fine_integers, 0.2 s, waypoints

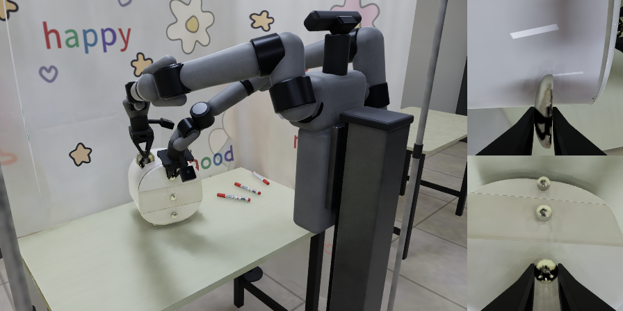R 438 209 199, 42 -5 -91, 12 99 0, 21. L 531 253 257, -1 -8 -100, -95 30 -1, 16. Camera -587 808 694, 72 -61 -34, -64 -76 0
43787,20936,19916,1664,27015,-316,2053,53132,25348,25672,18188,-24873,929,1618

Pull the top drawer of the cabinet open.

42254,21392,19898,1619,27075,-328,1255,52948,25172,25571,18089,-24803,843,370
